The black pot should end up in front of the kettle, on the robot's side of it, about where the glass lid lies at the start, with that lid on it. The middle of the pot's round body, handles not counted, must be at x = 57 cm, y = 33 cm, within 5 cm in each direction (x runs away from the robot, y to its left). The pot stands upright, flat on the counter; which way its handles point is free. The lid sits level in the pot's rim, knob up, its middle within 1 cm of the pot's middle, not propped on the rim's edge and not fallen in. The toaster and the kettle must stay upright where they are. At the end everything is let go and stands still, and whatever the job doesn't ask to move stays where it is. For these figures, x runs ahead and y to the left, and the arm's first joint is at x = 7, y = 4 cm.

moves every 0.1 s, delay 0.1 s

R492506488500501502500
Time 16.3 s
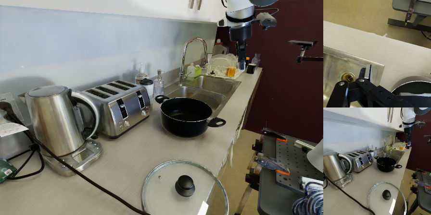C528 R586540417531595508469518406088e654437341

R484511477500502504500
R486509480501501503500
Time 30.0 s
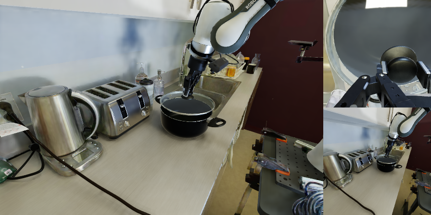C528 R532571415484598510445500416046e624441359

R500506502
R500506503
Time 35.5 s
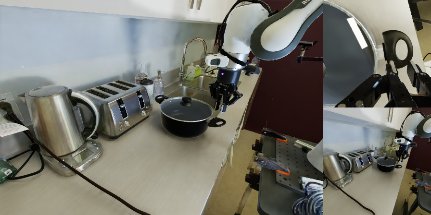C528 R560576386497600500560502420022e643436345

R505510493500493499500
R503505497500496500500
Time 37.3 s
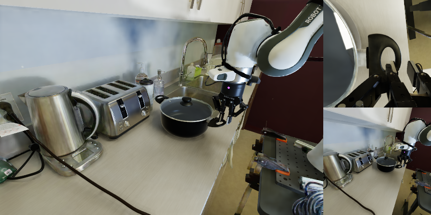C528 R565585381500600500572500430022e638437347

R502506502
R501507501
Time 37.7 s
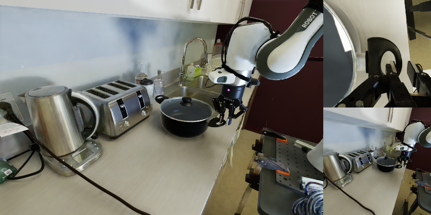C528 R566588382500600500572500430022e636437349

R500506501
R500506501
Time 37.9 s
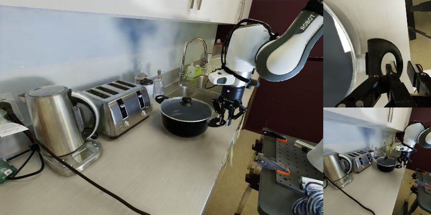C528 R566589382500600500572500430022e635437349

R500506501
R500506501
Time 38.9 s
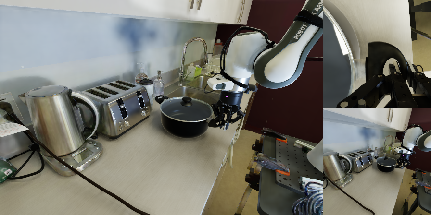C528 R566594382500600500572500431013e630438352

R501500500499500500487
R501500500500500500487
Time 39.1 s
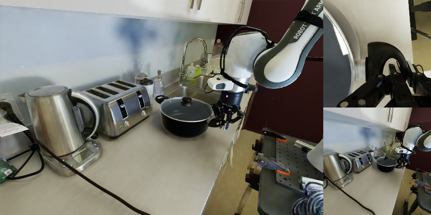C528 R566594382500600500572500431013e630438352

hold
hold
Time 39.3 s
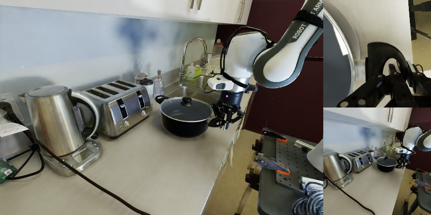C528 R566594382500600500572500431013e630438352

hold
hold
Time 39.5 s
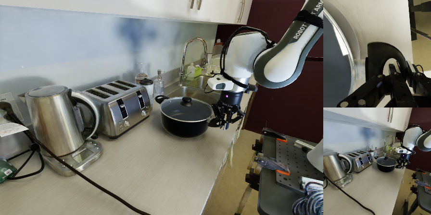C528 R566594382500600500572500431013e630438352

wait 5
R497497495500502500490
R494493491500503500490
R487492481500507500490
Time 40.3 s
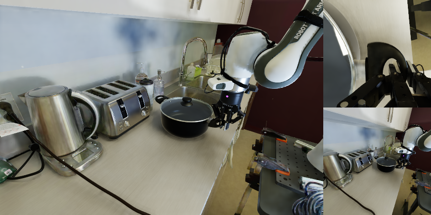C528 R565593381500600500571500429013e630438352

R481493476500510500490
R477497472500511500490
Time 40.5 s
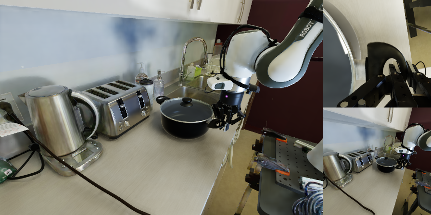C528 R563592377500600500566500425013e631438350

R476498473500511500490
R479499477500509500490
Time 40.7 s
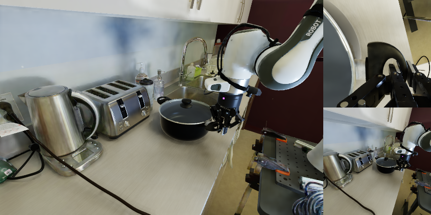C528 R559592371500600500560500420013e630438349

R479499477500508500490
R477499476500509500490
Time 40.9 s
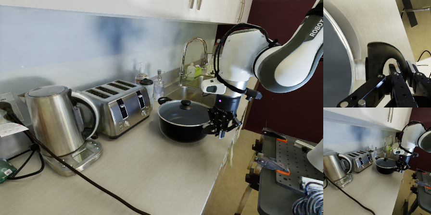C528 R555592365500600500554500416013e628439349

R477499477500508500490
R477498477501508500490
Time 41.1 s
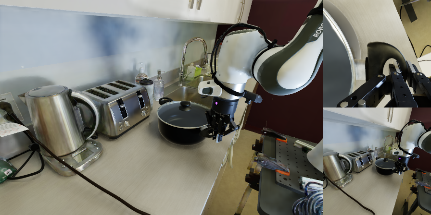C528 R551592360500600499549500413013e625439349

R476498477501509500490
R478498477500507500490
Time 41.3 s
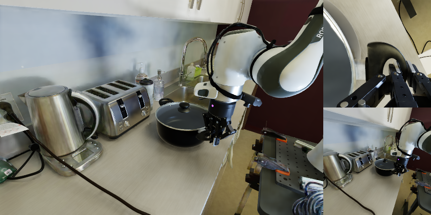C528 R547592355500600500543500410013e623440349

R477498477500506500490
R476498476500507500490
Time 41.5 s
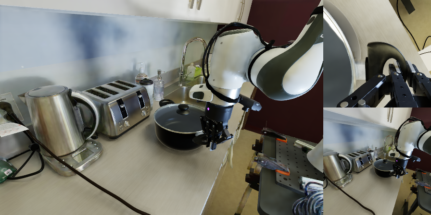C528 R543592350500600499538500408013e620441349

R477499477501507500490
R477499476501505500490
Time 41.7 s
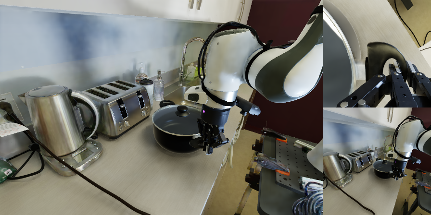C528 R539592345500600499533499406013e618442349

R477498477501505500490
R478498477500505500490
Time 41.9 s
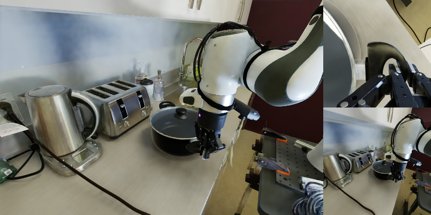C528 R535592340500600500529500404013e615443348

R478498476500504500490
R477498475501504500490
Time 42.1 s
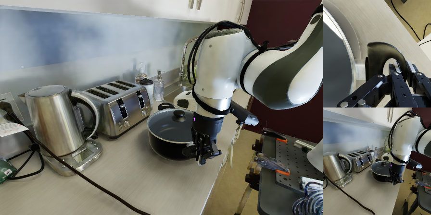C528 R531592334500600499526499403013e612444348

R478498476501503500490
R478498474500502500490
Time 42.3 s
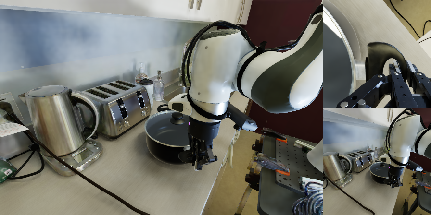C528 R528592329501600500524500403013e609446347

R478498476500502501490
R479498476
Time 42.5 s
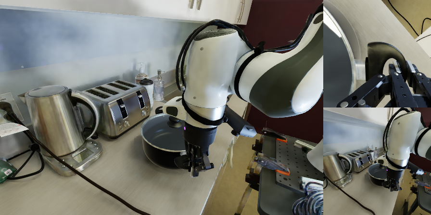C528 R524592324501600499522499402013e606447346

R480498477501501501490
R482497482
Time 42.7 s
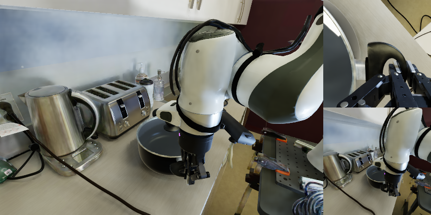C528 R521592318500600499522499402013e604449345

R484498485
R487498488
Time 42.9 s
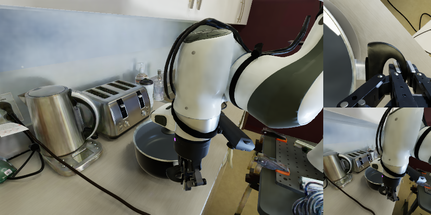C528 R518592314500600500521500402013e602450344

R489498491
R489498493
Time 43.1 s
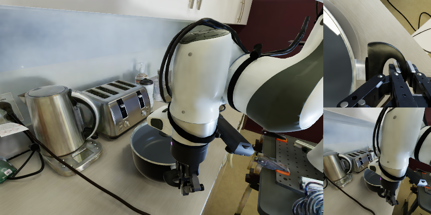C528 R517592311500600500521500402013e600451343

R490499493
R491499494
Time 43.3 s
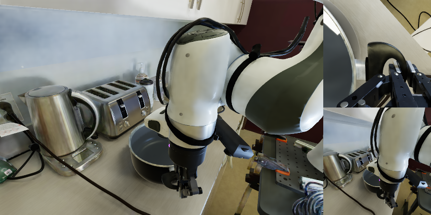C528 R515592310500600500521500402013e599452343

R492498497
R492499497
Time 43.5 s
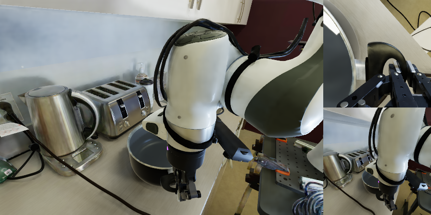C528 R515592309500600500521500402013e598452343

R492501496
R492502495
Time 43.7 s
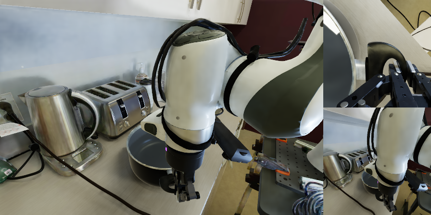C528 R514593308500600500521500402013e598453342

R493500498
R495499500
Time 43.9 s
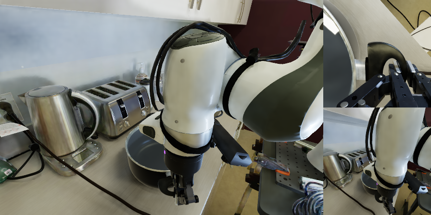C528 R513593307500600500521500402013e597453342

R496499501
R496499501
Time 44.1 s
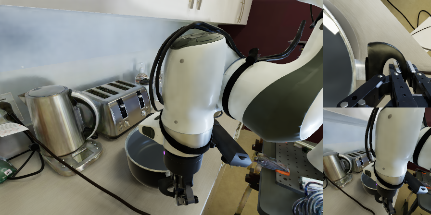C528 R513593307500600500521500402013e597453342

R496499501
R496499501
R496499501
R497499501
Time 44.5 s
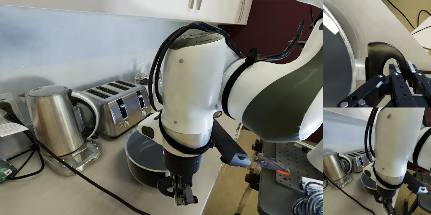C528 R513593307500600500521500402013e597453342

R498499501
hold
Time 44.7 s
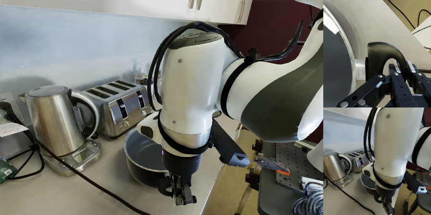C528 R512593307500600500521500402013e597454342

hold
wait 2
R500499500500501500514
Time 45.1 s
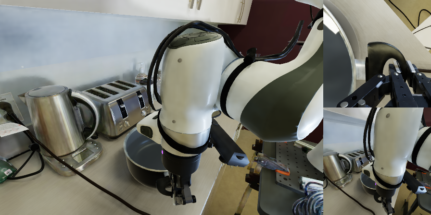C528 R512593307500600500521500402013e597454342

R500499500500501500508
R501500500500500499508
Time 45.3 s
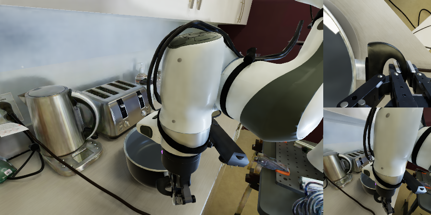C528 R512593307499600500520500402017e597454342

R503502501
R501502500
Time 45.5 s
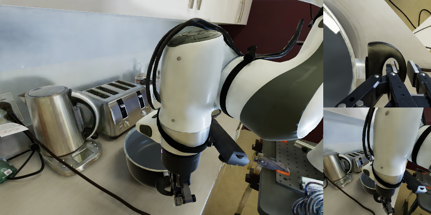C528 R512592307500600501521501402021e597453342

hold
hold
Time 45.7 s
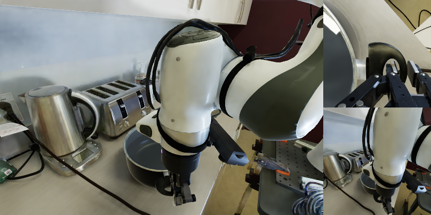C528 R512593307500600501520500402021e597454342

hold
hold
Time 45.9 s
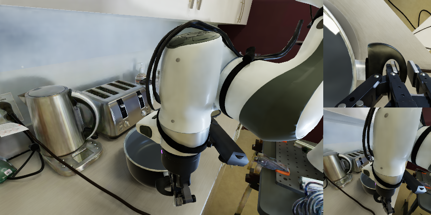C528 R512593307500600500520500402021e597454342

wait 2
R500489500
R500479500
R503467502
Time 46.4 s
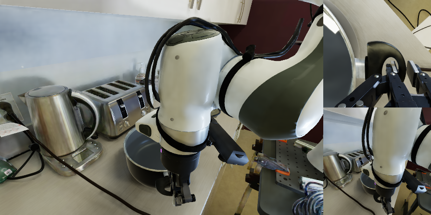C528 R512591307500600500520500402021e598453342

R505464503
R511463509500500500525
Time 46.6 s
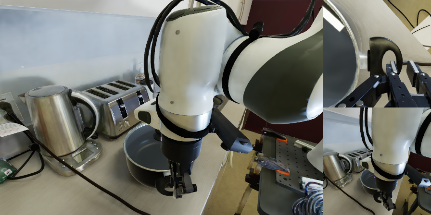C528 R512583307500600500520500402021e602450342

R515463514500500500525
R520463518500500500540
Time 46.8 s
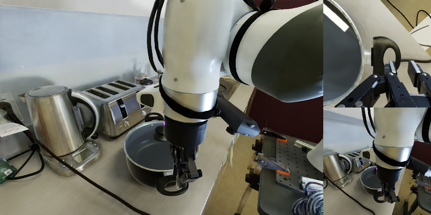C528 R514576309500600500520500402029e608446342

R521464518500500500538
R518472516500500500540
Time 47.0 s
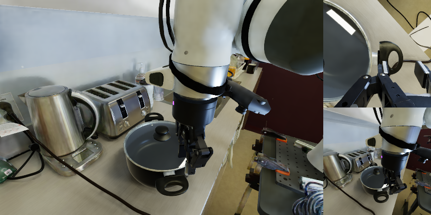C528 R517568313500600500520500402048e616442342

R514478513500500500534
R507490506500500499524
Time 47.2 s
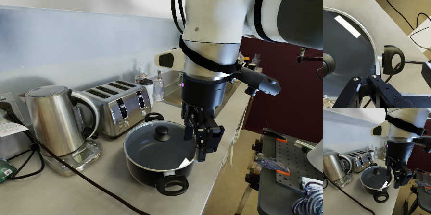C528 R520562316499600500520500402068e623440341

R503497502500500499515
R501501500500500500505
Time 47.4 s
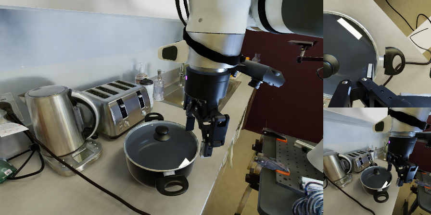C528 R522560317500600500521500402085e625439341

hold
hold
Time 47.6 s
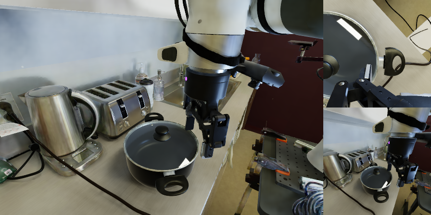C528 R522560317500600500521500402088e625439341

hold
hold
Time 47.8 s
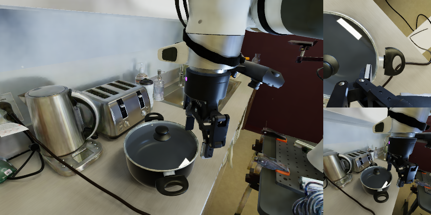C528 R522560317500600500521500402088e625439341

hold
hold
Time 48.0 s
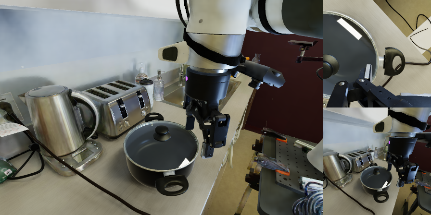C528 R522560317500600500521500402088e625439341

hold
hold
